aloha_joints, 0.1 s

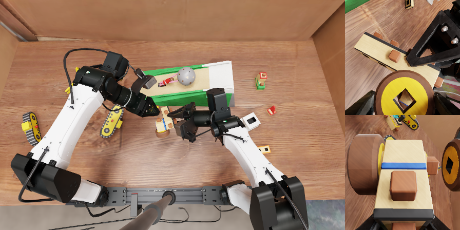R joints 14 80 44 -13 -60 -94, 268 -31 175, 12 92 -38, 67 20 71, 31. L joints -19 98 92 -74 42 10, 286 35 228, -10 -68 -73, -50 -59 63, 51. Camera 53 -33 850, 33 0 -95, -1 -100 0
[-0.335, 1.713, 1.602, -1.291, 0.740, 0.173, 0.59, 0.250, 1.397, 0.764, -0.227, -1.047, -1.644, 0.36]

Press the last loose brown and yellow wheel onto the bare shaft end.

[-0.361, 1.647, 1.530, -1.259, 0.760, 0.157, 0.11, 0.257, 1.392, 0.748, -0.234, -1.053, -1.644, 0.00]
